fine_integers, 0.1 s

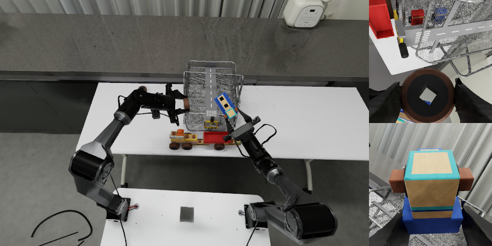R 327 -165 275, 87 48 12, 38 -80 46, 52. L 363 23 282, 35 -76 -55, 93 19 32, 51. Camera -130 -2 938, 52 3 -85, 5 -100 -1
32697,-16495,27518,-18324,-9858,-23366,5179,36276,2337,28207,15199,15743,-4229,5104

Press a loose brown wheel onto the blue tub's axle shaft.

33586,-16100,25773,-18731,-9863,-22730,3812,34535,-1624,28921,13065,16313,-6933,3733
